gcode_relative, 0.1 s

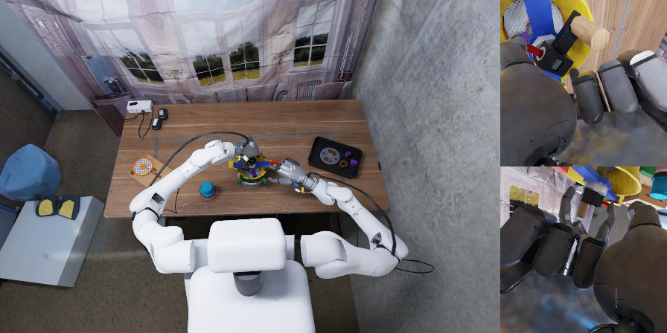R 406 -105 209, 34 62 -71, -66 -39 -65, 36, tips -52 -145 231, -50 -190 233, -17 -148 130, 6 -146 128, 25 -145 122. L 493 -26 183, 22 22 -95, 71 -70 0, 69, tips -88 127 220, -89 209 219, -37 148 124, -17 150 123, 3 155 118. Camera -130 -5 1335, 46 -2 -89, -5 -100 -1

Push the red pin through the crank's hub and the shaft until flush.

T1 G91 G1 X0.0 Y0.0 Z0.0 A0.0 B0.0 C0.0 S38.7
T2 G91 G1 X0.6 Y-0.6 Z-0.1 A0.0 B0.0 C0.0 S71.4
